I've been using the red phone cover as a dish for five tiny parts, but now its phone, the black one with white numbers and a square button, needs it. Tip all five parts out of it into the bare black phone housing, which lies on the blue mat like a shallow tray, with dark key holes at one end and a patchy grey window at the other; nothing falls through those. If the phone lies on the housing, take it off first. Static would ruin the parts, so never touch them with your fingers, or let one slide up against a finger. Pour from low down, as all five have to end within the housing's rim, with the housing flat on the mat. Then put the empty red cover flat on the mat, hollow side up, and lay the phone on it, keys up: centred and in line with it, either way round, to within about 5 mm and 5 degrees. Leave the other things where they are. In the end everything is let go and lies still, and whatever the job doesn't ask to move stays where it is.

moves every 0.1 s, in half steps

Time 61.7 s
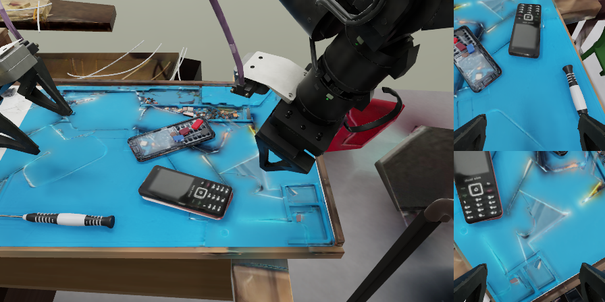C548 R516583327470593521551497586071 L442583333574563479476496403071

R511488494
R507490493
R507490493
R507490493
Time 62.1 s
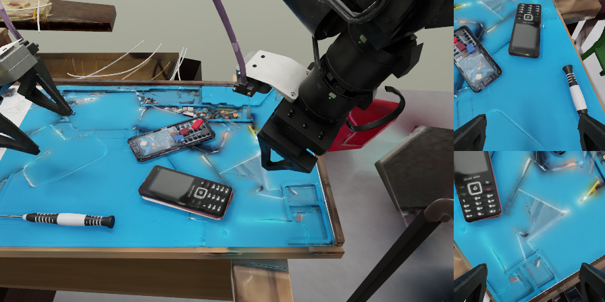C548 R517583327470593521551497586071 L442583333574563479476496403071

R507490493
R505492495
R503496496
hold
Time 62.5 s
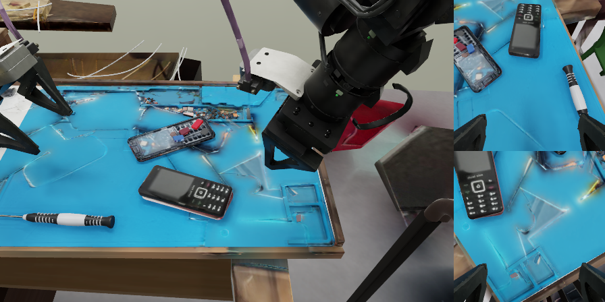C548 R517581327469593520550498586071 L442583333574563479476496403071

hold
hold
hold
hold
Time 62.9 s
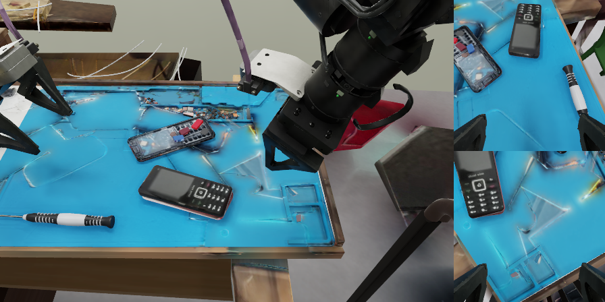C548 R517582326469593520550498587071 L442583333574563479476496403071

hold
hold
hold
hold
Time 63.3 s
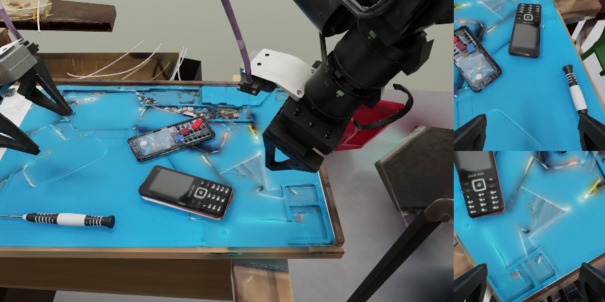C548 R517582326469593520550498587071 L442583333574563479476496403071

hold
hold
hold
hold
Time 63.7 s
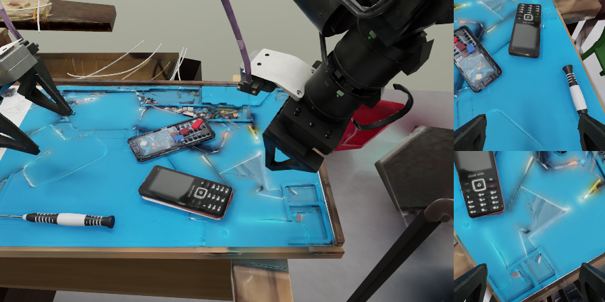C548 R517582326469593520550498587071 L442583333574563479476496403071

done
